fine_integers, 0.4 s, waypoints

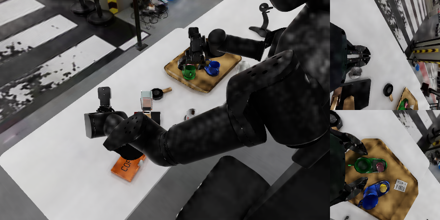R 498 -306 55, 26 -29 -92, -75 -66 0, 83. L 601 175 42, 48 -47 -74, -71 -71 -1, 7. Camera 5 535 918, 38 -48 -79, -78 -62 0
49807,-30629,5511,26677,-12103,5404,8292,60129,17536,4157,24988,-10421,9625,661

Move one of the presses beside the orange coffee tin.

49750,-30564,5483,26374,-11957,6042,8356,60137,17471,4491,24983,-10414,9614,0
